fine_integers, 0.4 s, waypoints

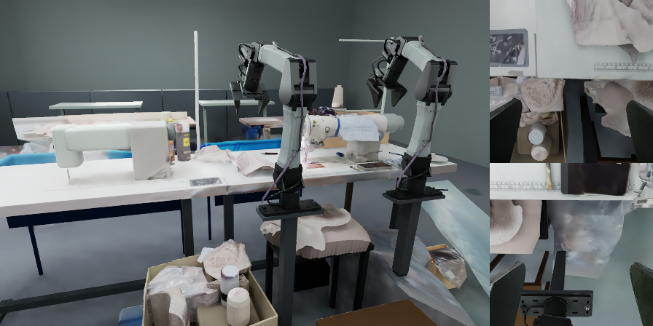R 275 -294 318, 49 0 -87, 2 -100 1, 87. L 323 303 300, 62 2 -78, 1 -100 -2, 87. Camera -827 626 438, 92 -25 -29, -26 -97 0
27451,-29360,31755,30310,362,7888,8700,32282,30333,29974,-29480,4,-10229,8700

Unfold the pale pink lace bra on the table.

27451,-29359,31755,30310,362,7888,8700,34691,29993,31546,-28766,-27,-12746,8700
